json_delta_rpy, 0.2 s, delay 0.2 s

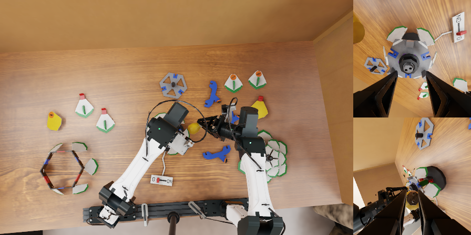R 361 -143 192, 36 78 -51, -35 -40 -85, 21. L 325 2 176, 2 1 -100, -81 58 -1, 56. Camera 271 -28 1115, 12 -2 -99, -4 -100 1

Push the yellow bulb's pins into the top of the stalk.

{"right": {"position": {"x": -0.3, "y": -0.2, "z": 0.2}, "rotation": {"roll": 0.0, "pitch": 0.2, "yaw": -0.1}, "grip": 0.00}, "left": {"position": {"x": -0.2, "y": 0.2, "z": -0.4}, "grip": 0.57}}
